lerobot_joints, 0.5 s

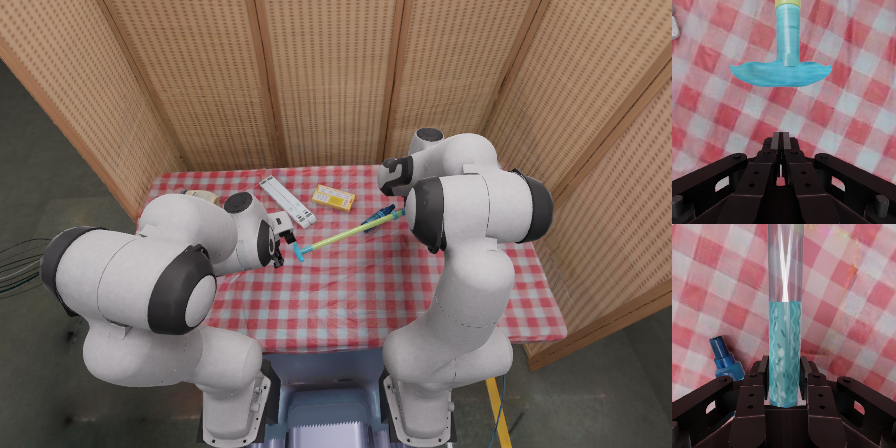R joints 3 12 -5 -132 1 144 18, 523 -273 121, -1 0 -100, -92 -40 1, 24. L joints -11 -12 -6 -168 -26 161 28, 342 148 113, 7 -15 -99, -92 -40 0, 2. Camera -191 -29 1116, 55 0 -84, 0 -100 0
{"right_j1.pos": 2.7, "right_j2.pos": 12.3, "right_j3.pos": -5.2, "right_j4.pos": -132.4, "right_j5.pos": 1.4, "right_j6.pos": 144.2, "right_j7.pos": 18.1, "right_grip.pos": 28, "left_j1.pos": -11.4, "left_j2.pos": -11.6, "left_j3.pos": -6.4, "left_j4.pos": -167.7, "left_j5.pos": -26.1, "left_j6.pos": 160.8, "left_j7.pos": 28.3, "left_grip.pos": 2}

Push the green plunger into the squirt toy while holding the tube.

{"right_j1.pos": 2.7, "right_j2.pos": 12.3, "right_j3.pos": -5.2, "right_j4.pos": -132.4, "right_j5.pos": 1.4, "right_j6.pos": 144.2, "right_j7.pos": 18.1, "right_grip.pos": 0, "left_j1.pos": -12.6, "left_j2.pos": -4.8, "left_j3.pos": -12.1, "left_j4.pos": -160.9, "left_j5.pos": -23.9, "left_j6.pos": 162.1, "left_j7.pos": 19.3, "left_grip.pos": 0}
